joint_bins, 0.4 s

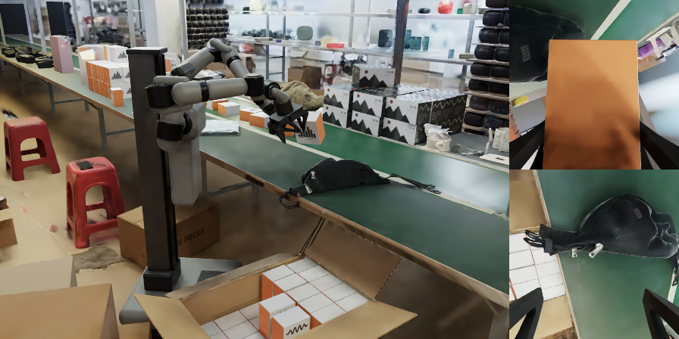R joints -84 82 -57 -114 11 -13 -71, 424 -205 682, 31 26 -92, 74 55 40, 83. L joints -125 42 -104 -119 -66 -9 -41, 448 11 659, 88 -10 -46, 31 86 41, 62. Camera 455 -1688 1092, -10 93 -34, 99 11 0

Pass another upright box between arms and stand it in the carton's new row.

126 106 141 138 130 118 120 239 128 119 136 134 122 118 144 60
